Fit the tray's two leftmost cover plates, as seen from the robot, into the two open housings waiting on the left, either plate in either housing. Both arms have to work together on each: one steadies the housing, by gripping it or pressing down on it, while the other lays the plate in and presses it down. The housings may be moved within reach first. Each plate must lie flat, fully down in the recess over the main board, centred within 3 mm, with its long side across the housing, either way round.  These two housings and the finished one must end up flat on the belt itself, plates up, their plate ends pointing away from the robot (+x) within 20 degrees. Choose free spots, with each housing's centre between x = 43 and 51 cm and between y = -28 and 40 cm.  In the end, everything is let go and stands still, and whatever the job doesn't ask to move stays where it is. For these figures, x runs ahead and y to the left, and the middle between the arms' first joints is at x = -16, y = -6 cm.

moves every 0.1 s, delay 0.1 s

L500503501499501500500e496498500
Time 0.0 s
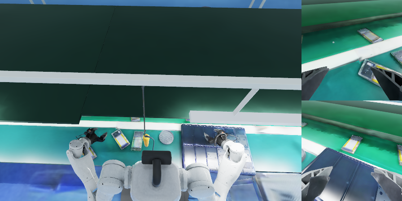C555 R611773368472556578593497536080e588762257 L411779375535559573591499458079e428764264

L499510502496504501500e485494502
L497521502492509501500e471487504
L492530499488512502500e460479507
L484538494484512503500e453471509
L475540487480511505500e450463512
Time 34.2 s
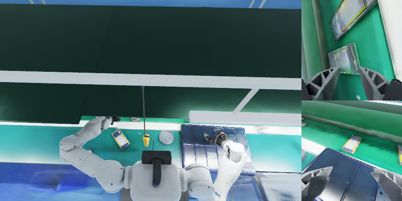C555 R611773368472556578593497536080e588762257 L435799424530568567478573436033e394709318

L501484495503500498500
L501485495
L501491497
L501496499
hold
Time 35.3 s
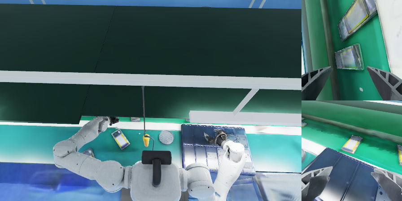C555 R611773368472556578593497536080e588762257 L434791419531565570480576438069e390707310

L499494490500500500505
L500495489
L499493488
L499492487
L499492487
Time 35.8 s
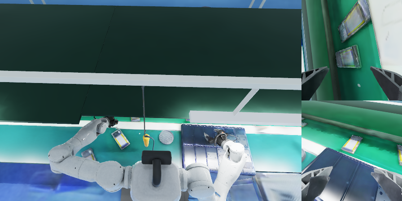C555 R611773368472556578593497536080e588762257 L433787414531565570480576438078e388705304

L499494490
L500497496
hold
hold
hold
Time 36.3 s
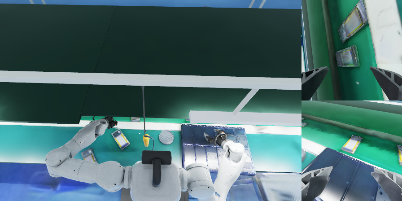C555 R611773368472556578593497536080e588762257 L433786411531565570480576438078e387705300

Le500500500
L500501501499499501500e500501501
L499503502498498501500e501502503
L500504503496498500500e501503505
L498505503495497501500e502505506
L497505505494496501500e502507506
L498507503493495500500e503509507
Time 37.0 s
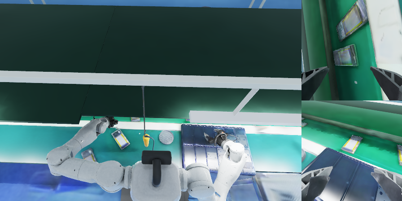C555 R611773368472556578593497536080e588762257 L433787412528569567481572433078e388706302

L499508503492495499500e503510508
L500510500490494498500e504512508
L500510499490493497500e504514507
L501510496489492496500e504516505
L502512493487492494500e505518504
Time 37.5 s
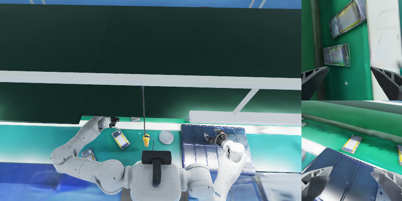C555 R611773368472556578593497536080e588762257 L433792411523580555491558419078e390713305

L503512490487491493500e505519502
L502513486486490492500e505520500
L503513482485490490500e505520497
L502511480485490489500e505521495
L501510478485490489500e505520493
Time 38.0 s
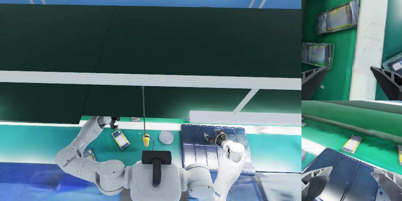C555 R611773368472556578593497536080e588762257 L435798403528589537511535407078e392722305

L501510476486489488500e504520491
L500508475486489487500e504519489
L499507473486490487500e504518488
L498505475487490488500e504516488
L497503476488491489500e503514487
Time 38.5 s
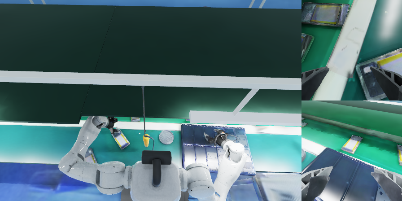C555 R611773368472556578593497536080e588762257 L435801391541589520532506405078e394731301

L497502478490492489500e503512488
L497501481491493491500e502509488
L496501484493494493500e502507490
L497500489495495494500e501506492
L498500492497497496500e501504495
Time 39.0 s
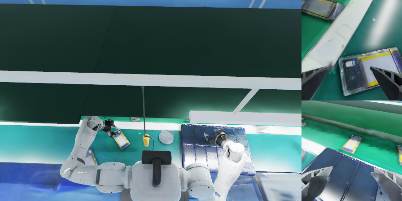C555 R611773368472556578593497536080e588762257 L434801382552585512541488410078e395735296

L499501496e500502498
L499501498
hold
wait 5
L499507498e500501500
L498521496e501502500
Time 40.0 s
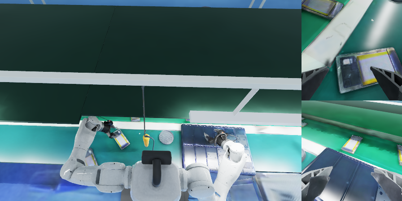C555 R611773368472556578593497536080e588762257 L433801381553584512542487410078e395736295

L497526494499501500500e501502500
L499516494e501502501
L499504499
hold
hold
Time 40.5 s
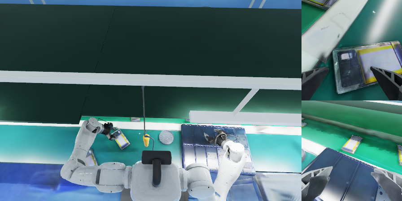C555 R611773368472556578593497536080e588762257 L432808380554584511541486410078e395736295

hold
L503500498
L505499496
L509500492
L510500490
L512500489
L509500491
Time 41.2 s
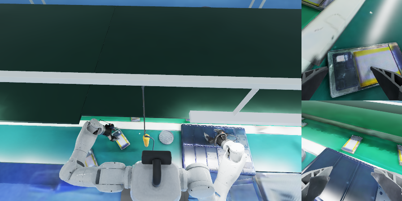C555 R611773368472556578593497536080e588762257 L435808377553584512541486410078e394736293

L509500491
L510500490
L513500488
L509500492
L509500492
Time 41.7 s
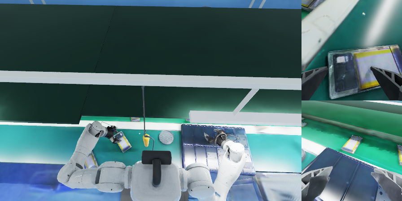C555 R611773368472556578593497536080e588762257 L440808373553584511541486410078e393735289

L510500490
L513500488
L509500492
L509500491
L510500490
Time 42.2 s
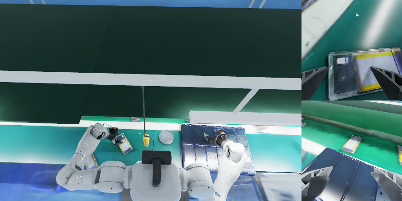C555 R611773368472556578593497536080e588762257 L444808369553584512541487410078e393734286

L513500488
L509500491
L509500491e497494497
L510500490
L513500487
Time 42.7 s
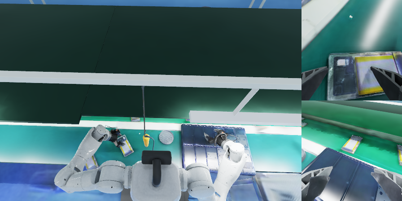C555 R611773368472556578593497536080e588762257 L448807366553584512541487410079e392733284

L510500490
L509500491
L510500490
L513500488
L509500491
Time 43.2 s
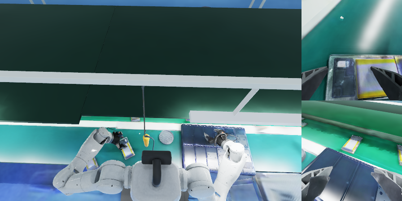C555 R611773368472556578593497536080e588762257 L452808361553584512541487410079e391732282

L509500491
L511500490
L513500488
L510500491
L510500491
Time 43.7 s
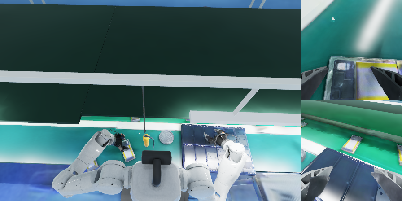C555 R611773368472556578593497536080e588762257 L457808357553584512541487410079e391732279

L511500489
L513499487
L510500490
L510500491
L511500490
